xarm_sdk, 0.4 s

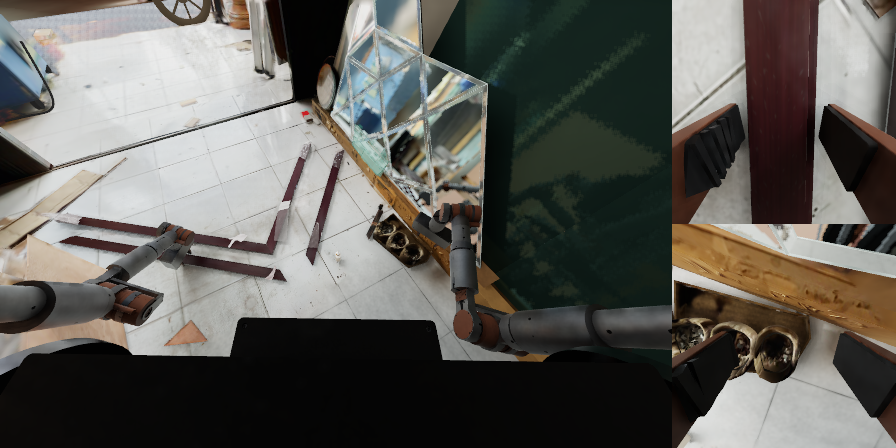R 617 -371 158, 23 -20 -95, -66 -75 0, 72. L 572 685 25, 5 31 -95, 99 -16 0, 54. Base. Camera 157 1 972, 54 1 -84, 1 -100 0
right.set_servo_cartesian([617.0, -370.7, 157.8, -179.9, -18.0, -41.5])
right.set_gripper_position(848)
left.set_servo_cartesian([571.6, 684.9, 25.4, 179.8, -18.1, 80.9])
left.set_gripper_position(638)
base.move(0.0, 0.0, 0.0)

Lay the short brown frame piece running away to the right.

right.set_servo_cartesian([617.1, -370.9, 157.9, -179.9, -18.0, -41.5])
left.set_servo_cartesian([573.0, 683.1, 28.1, 179.7, -18.1, 80.9])
left.set_gripper_position(800)
